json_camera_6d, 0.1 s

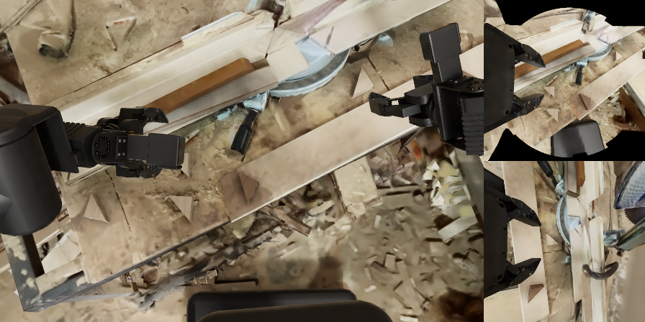R 297 -139 782, -15 -32 94, 94 -35 3, 84. L -150 -34 751, 29 -5 96, -8 99 8, 74. Camera 846, -6 -28 -96
{"right": {"position": [0.297, -0.139, 0.782], "rotation": [-0.315, -0.882, -0.350, 0.937, -0.348, 0.034], "gripper": 0.084}, "left": {"position": [-0.150, -0.034, 0.751], "rotation": [0.954, 0.103, -0.281, -0.084, 0.993, 0.077], "gripper": 0.074}}

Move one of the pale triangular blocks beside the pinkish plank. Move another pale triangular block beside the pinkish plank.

{"right": {"position": [0.287, -0.150, 0.799], "rotation": [-0.337, -0.898, -0.283, 0.931, -0.362, 0.041], "gripper": 0.083}, "left": {"position": [-0.141, -0.032, 0.765], "rotation": [0.951, 0.231, -0.207, -0.231, 0.973, 0.025], "gripper": 0.070}}
